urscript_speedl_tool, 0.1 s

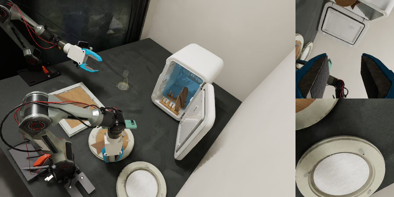R 51 829 389, 10 99 -4, 97 -8 23, 26. L -118 635 824, 89 1 -45, 19 -91 38, 49. Camera 863, 19 69 70, 96 -27 0

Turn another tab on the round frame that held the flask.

speedl(in_tool([0.010, -0.003, -0.001, 0.06, -0.06, 0.46]), a=5) # right
rq_move(215) # right
speedl(in_tool([0.000, 0.000, 0.000, 0.00, 0.00, 0.00]), a=5) # left
rq_move(174) # left
